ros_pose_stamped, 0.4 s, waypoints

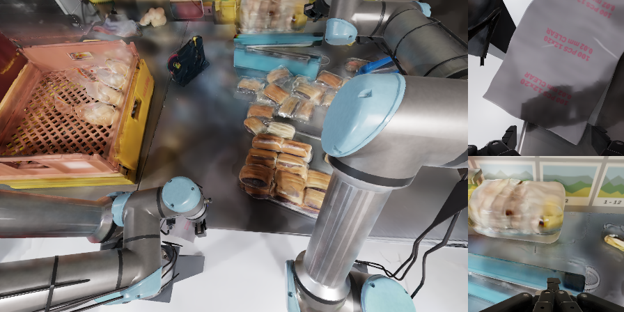R 890 -213 288, 64 4 -77, 6 -100 0, 0. L 187 157 18, 2 3 -100, 97 24 2, 87. Camera 72 -3 757, 43 8 -90, 9 -99 -5
right_pose: {position: {x: 0.8902, y: -0.2131, z: 0.2882}, orientation: {x: -0.940, y: -0.028, z: -0.340, w: 0.010}}
right_gripper: {position: 0.0000}
left_pose: {position: {x: 0.1868, y: 0.1573, z: 0.0181}, orientation: {x: -0.618, y: -0.786, z: -0.015, w: 0.002}}
left_gripper: {position: 0.0873}

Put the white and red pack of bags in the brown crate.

right_pose: {position: {x: 0.8901, y: -0.2131, z: 0.2882}, orientation: {x: -0.940, y: -0.028, z: -0.340, w: 0.010}}
right_gripper: {position: 0.0001}
left_pose: {position: {x: 0.1510, y: 0.1610, z: 0.0563}, orientation: {x: -0.410, y: -0.897, z: -0.162, w: 0.005}}
left_gripper: {position: 0.0757}
